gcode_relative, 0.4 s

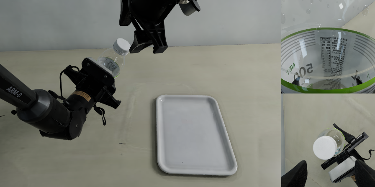R 362 7 271, 36 39 -84, -82 -30 -49, 63. L 428 94 108, 95 -24 -21, -32 -78 -53, 56. Camera -13 0 470, 71 -2 -71, -4 -100 0

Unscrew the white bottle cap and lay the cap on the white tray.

T1 G91 G1 X0.0 Y0.0 Z0.0 A0.0 B0.0 C0.0 S61.7
T2 G91 G1 X-5.6 Y5.9 Z1.2 A1.2 B-0.7 C-4.5 S16.3
